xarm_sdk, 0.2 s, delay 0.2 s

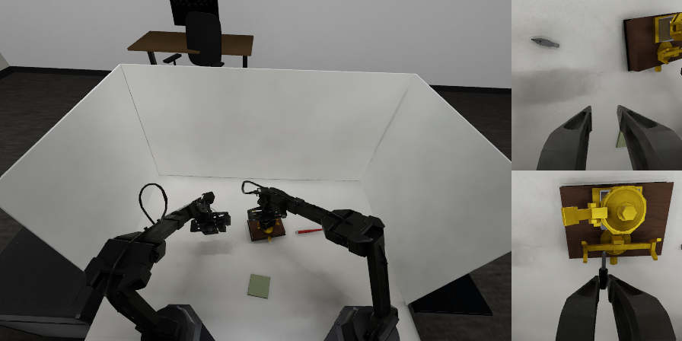R 370 -1 112, 1 1 -100, 15 -99 -1, 9. L 332 178 144, 18 -34 -92, 0 -94 35, 27. Camera -114 69 943, 70 -3 -72, -1 -100 3
right.set_servo_cartesian([370.3, -1.0, 112.2, -179.4, -0.8, 8.8])
right.set_gripper_position(112)
left.set_servo_cartesian([331.8, 178.0, 143.7, 159.4, -9.5, 3.5])
left.set_gripper_position(334)

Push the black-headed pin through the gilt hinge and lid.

right.set_servo_cartesian([382.9, 7.0, 105.2, -179.6, -0.5, 10.9])
right.set_gripper_position(0)
left.set_servo_cartesian([331.9, 177.9, 143.9, 159.4, -9.5, 3.5])
left.set_gripper_position(325)
